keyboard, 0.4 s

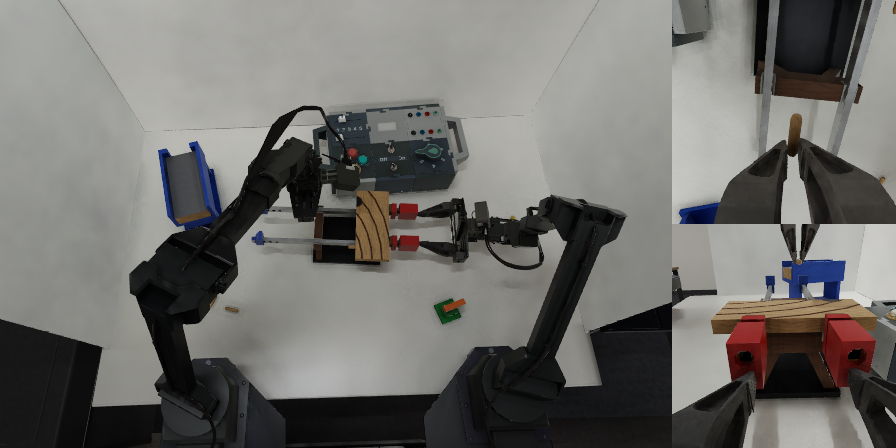R 197 923 381, -100 0 4, 4 -1 100, 66. L -72 849 407, 0 100 -1, 3 -1 -100, 6. Camera 1017, -1 92 39, 100 1 0

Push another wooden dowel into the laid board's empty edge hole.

L> d34 f11 w13 e2 x6
